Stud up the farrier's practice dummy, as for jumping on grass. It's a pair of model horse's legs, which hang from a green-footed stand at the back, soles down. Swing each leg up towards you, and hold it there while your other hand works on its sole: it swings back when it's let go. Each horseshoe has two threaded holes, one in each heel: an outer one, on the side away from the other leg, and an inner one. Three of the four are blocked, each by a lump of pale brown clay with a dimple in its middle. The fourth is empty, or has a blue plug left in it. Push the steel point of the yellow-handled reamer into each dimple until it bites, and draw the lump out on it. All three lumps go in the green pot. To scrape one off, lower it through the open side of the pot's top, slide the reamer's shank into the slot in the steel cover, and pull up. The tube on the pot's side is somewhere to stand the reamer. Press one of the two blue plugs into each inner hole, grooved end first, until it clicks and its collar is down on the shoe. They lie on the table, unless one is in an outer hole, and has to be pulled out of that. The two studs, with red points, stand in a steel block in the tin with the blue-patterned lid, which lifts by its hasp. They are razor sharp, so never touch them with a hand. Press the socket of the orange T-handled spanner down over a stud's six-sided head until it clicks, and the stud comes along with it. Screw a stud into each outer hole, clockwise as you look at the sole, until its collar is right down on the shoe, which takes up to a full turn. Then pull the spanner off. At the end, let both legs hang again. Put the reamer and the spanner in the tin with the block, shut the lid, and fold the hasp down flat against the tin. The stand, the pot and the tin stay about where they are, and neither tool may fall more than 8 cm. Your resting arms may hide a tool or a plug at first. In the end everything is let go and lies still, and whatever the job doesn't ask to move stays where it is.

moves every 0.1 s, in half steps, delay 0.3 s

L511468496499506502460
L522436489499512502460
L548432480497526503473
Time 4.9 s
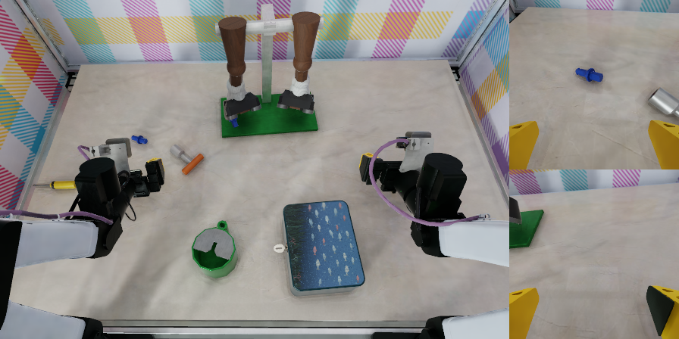C560 R577659350493543590600507504094 L430663349494548588600498508094

L573438477499540504492
L568472483495538503500
L571488476491542505500
L578482471493548505500
L569472479499542504500
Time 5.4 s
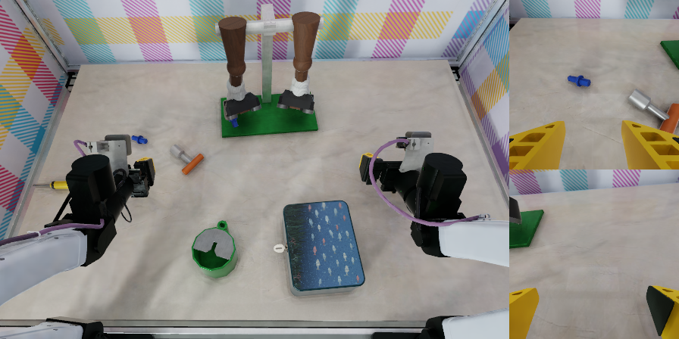C560 R577659350493543590600507504094 L435655345502548587600499499048

L576468477502544504500
L581470471500548503500
L569470476502540501500
L571464473503544503500
L578464468503548503500
